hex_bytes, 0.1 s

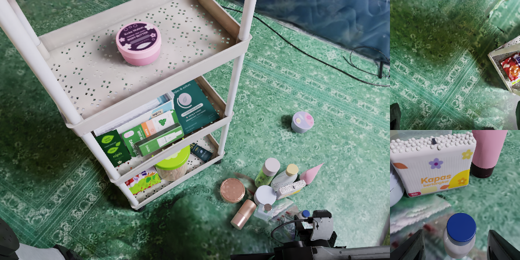R 337 891 193, -4 48 88, 100 -3 6, 53. L -442 456 285, -1 89 46, 100 -2 6, 98. Camera 945, 0 87 49, 100 0 0

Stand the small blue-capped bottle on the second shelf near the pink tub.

7E78218347F27FC7E2776800800800800800800000
